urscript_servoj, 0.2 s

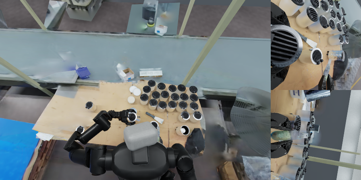R joints 56 -16 24 -97 32 -46 -59, 145 -168 126, 99 -15 2, -15 -98 15, 24. L joints -15 52 -34 -134 12 37 -53, 312 17 171, 0 -78 -63, -99 9 -12, 81. Camera 29 7 1345, 43 0 -90, -3 -100 -2
servoj([0.9779, -0.2728, 0.4197, -1.6902, 0.5613, -0.8113, -1.0234]) # right
rq_move(189) # right
servoj([-0.2561, 0.9058, -0.5997, -2.3443, 0.2153, 0.6441, -0.9290]) # left
rq_move(31) # left

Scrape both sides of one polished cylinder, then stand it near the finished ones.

servoj([0.8540, -0.2585, 0.4778, -1.6506, 0.7037, -0.7498, -1.0886]) # right
rq_move(255) # right
servoj([-0.0856, 0.7951, -0.3987, -2.3957, 0.2916, 0.7545, -0.7436]) # left
rq_move(146) # left
